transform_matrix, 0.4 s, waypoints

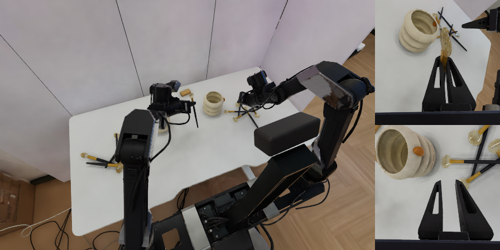R 395 -257 132, 59 7 -80, -39 -85 -36, 20. L 424 -19 199, 25 -89 -39, -73 -44 52, 7. Camera -44 193 802, 51 -21 -83, -37 -93 0
right matrix: 0.705 -0.390 0.592 0.395 -0.526 -0.848 0.068 -0.257 0.475 -0.359 -0.803 0.132; gripper: 0.020
left matrix: 0.630 -0.734 0.253 0.424 -0.151 -0.436 -0.887 -0.019 0.762 0.521 -0.385 0.199; gripper: 0.007

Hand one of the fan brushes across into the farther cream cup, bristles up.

right matrix: 0.453 -0.779 0.433 0.448 -0.777 -0.583 -0.236 -0.339 0.436 -0.230 -0.870 0.105
left matrix: 0.450 -0.684 0.575 0.453 -0.150 -0.692 -0.706 0.080 0.880 0.231 -0.414 0.225; gripper: 0.000
